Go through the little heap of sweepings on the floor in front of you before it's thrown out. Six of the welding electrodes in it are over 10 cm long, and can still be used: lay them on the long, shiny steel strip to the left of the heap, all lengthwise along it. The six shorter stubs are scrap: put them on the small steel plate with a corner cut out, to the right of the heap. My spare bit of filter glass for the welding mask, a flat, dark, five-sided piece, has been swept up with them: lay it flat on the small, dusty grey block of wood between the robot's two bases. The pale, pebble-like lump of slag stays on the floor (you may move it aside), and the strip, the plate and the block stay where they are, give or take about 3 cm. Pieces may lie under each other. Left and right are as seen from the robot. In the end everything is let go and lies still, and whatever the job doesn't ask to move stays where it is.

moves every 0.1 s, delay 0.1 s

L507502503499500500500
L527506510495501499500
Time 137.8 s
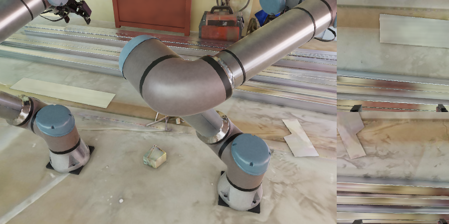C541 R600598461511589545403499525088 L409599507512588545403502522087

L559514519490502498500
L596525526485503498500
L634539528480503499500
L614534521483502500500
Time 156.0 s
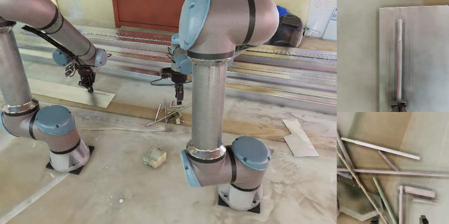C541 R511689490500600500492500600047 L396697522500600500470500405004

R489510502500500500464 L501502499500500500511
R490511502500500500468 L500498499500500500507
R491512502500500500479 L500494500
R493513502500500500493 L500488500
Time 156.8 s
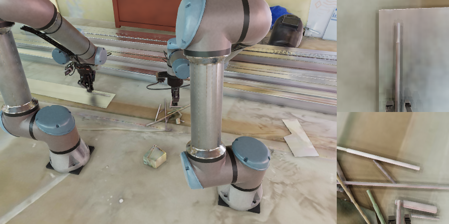C541 R507695491500600500492500600012 L396694522500600500470500405015

R500514499 L516484508500508500509
R500510499 L518484508500509500505
R500507499 L518485508500509500500
R500504499 L519485508500509500500
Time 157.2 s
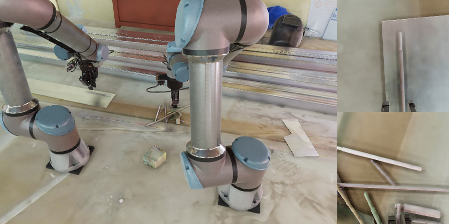C541 R507698491500600500492500600012 L400691524500600499463499407024

R500502499 L519485508500510500500
R500501499500500500489 L519485508500510500500
R500501499500500500489 L519484508501510500500
R500501499500500500489 L519484508501509500500
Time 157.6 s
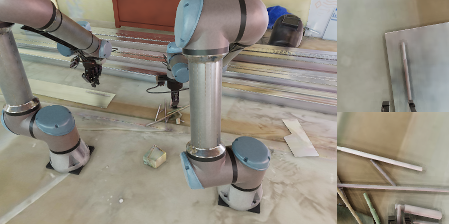C541 R507698491500600500492500600012 L405688526500600499456499410024

L519485508501509500500
R500500500500500500494 L515488506500507500500
L514489506500507500500
L513489505500506500500
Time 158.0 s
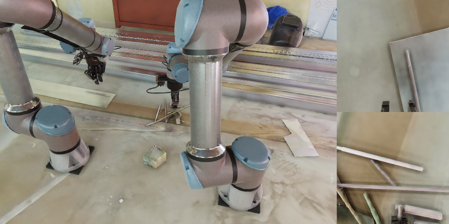C541 R507698491500600500492500600005 L409685527500600500450499413024

L512490505500506500500
R500497500 L514488505500507500500
R500494500 L516487505500508500500
R500488500 L518486506500508500500
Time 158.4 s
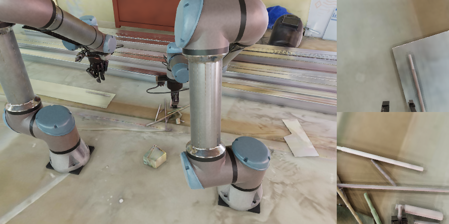C541 R507699490500600499492501600005 L412683528500600499445499416024

R500482501 L519485506500509500500
R500477502 L519485506501509500500
R500475502 L519485506501509499500
R500480502 L515488504501507500500
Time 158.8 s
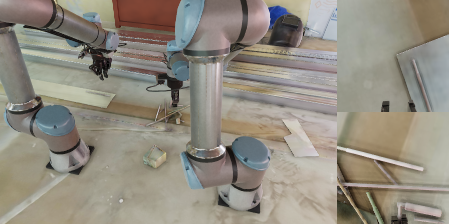C541 R507695490500600499492501600005 L416680530500600500439499420024

R500485502 L510491503500505500500
R500491502 L506494502
R500494502 L504496501
R500496502 L502497501
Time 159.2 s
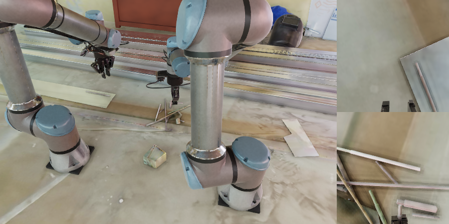C541 R507692490500600499492501600005 L418678530500600500436499423024

R500498502 L501498500
hold
hold
hold
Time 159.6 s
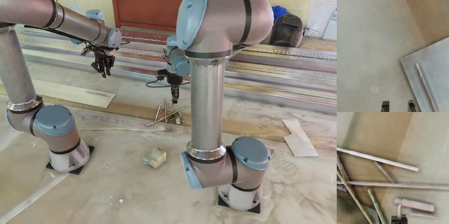C541 R507691491500600500492500600005 L419677530500600500436499423024

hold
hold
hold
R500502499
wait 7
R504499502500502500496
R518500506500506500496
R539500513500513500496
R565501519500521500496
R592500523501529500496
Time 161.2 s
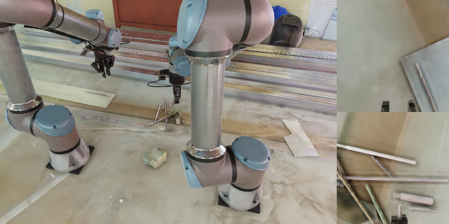C541 R513692492500600499499501600005 L419677530500600500436499423024

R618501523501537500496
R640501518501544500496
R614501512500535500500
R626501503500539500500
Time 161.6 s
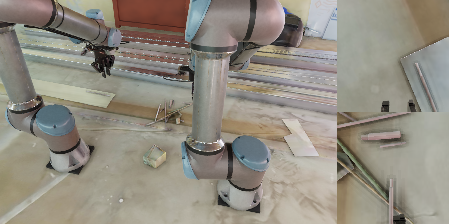C541 R541692498500600500530500596000 L419677530500600500436499423024

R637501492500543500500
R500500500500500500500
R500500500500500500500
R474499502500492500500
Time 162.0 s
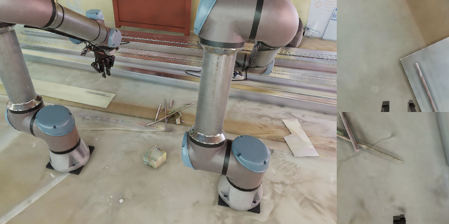C541 R559693497500600499548501588000 L419677530500600500436499423024

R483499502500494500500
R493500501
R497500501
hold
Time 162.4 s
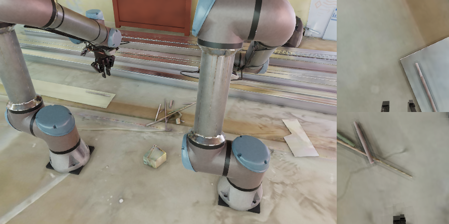C541 R555693497500600499544501590000 L419677530500600500436499423024

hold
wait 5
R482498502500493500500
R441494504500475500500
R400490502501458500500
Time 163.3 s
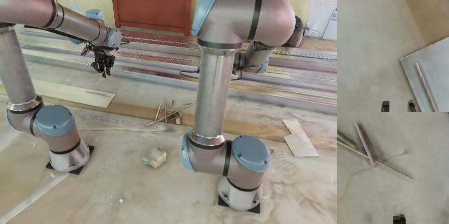C541 R553692498500600499540501592000 L419678530500600500436499423024

R389489499501453500500
R410491497500462500500
R440494496500475500500
R466497497500486500500
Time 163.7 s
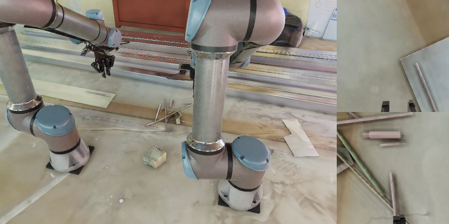C541 R529690499500600500506500600000 L419678530500600500436499423024

R484499498500493500500
R492500499500497500500
R497500499
hold
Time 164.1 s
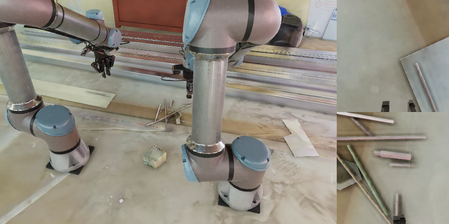C541 R525690498500600500500500600000 L419678530500600500436499423024

hold
hold
hold
R497503500500500500514
R493506500500500500511
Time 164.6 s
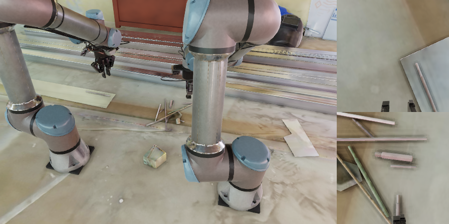C541 R525690498500600500500500600000 L419678530500600500436499423024

R490510500500500500511
R487513500500500500511
R489515500500500500505
R490517500
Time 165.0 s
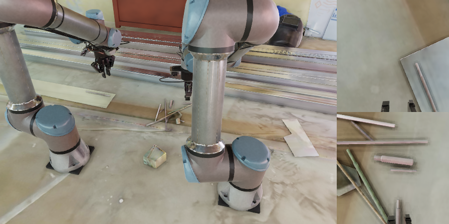C541 R522692498500600500500500600011 L419677530500600500436499423024

R493518500
R496519499
R498516499
R499514499
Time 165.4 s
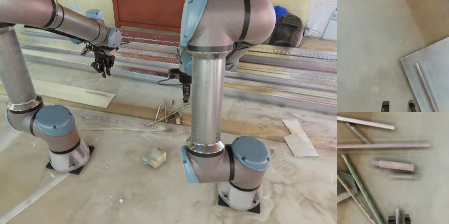C541 R521696498500600500500500600012 L419677530500600500436499423024

R499511499
R499508499
R499506499
R499504499
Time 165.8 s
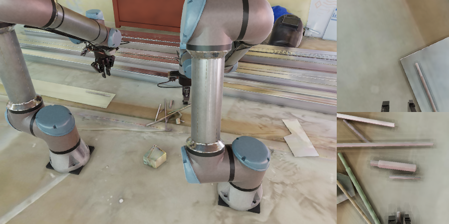C541 R521698498500600500500500600012 L419677530500600500436499423024

R499502499
R500502499500500500489
R500501499500500500489
R500501499500500500489
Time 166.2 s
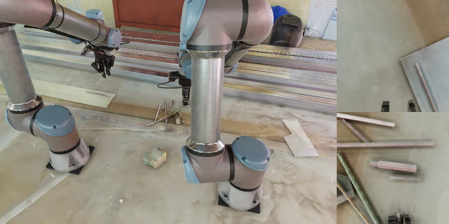C541 R521699498500600500500500600012 L419677530500600500436499423024

hold
R500500500500500500494
hold
R500497500
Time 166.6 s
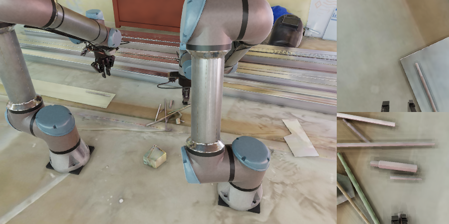C541 R521699498500600500500500600004 L419677530500600500436499423024

R500494500
R500489500
R500483500
R500478502
R500475502
R500480502
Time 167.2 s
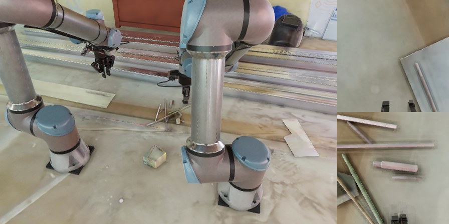C541 R521695498500600499500501600004 L419677530500600500436499423024

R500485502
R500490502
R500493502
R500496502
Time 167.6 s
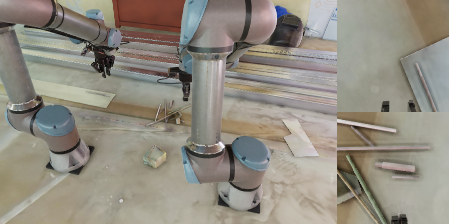C541 R521692498500600500500500600004 L419677530500600500436499423024

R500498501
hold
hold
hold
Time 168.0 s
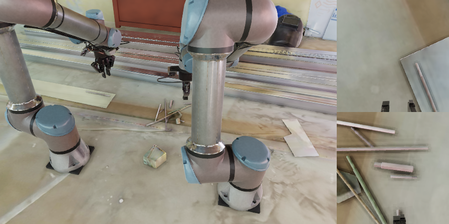C541 R521691498500600500500500600000 L419677530500600500436499423024

R500500500
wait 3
R500504500500500500514
R500508499500500500510
R500509499500500500510
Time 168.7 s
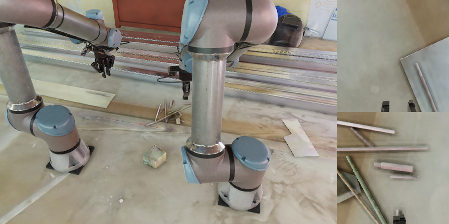C541 R521691498500600500500500600000 L419677530500600500436499423024

R500512499499500500510
R500514498
R500514498
R500511498
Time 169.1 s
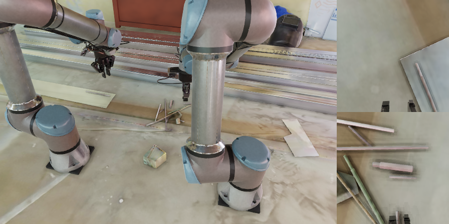C541 R521694498500600500500500600010 L419677530500600500436499423024

R500511498
R500510498
R500510499
R500510499
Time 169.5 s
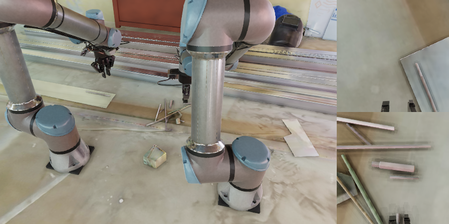C541 R520696498500600500500500600010 L419677530500600500436499423024

R500509499
R501509498
R502508498
R503507498
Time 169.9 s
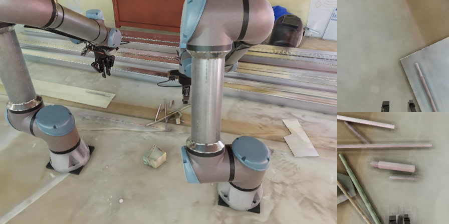C541 R520697498500600500500500600010 L419677530500600500436499423024

R504506498
R504505499
R504504499
R504503499
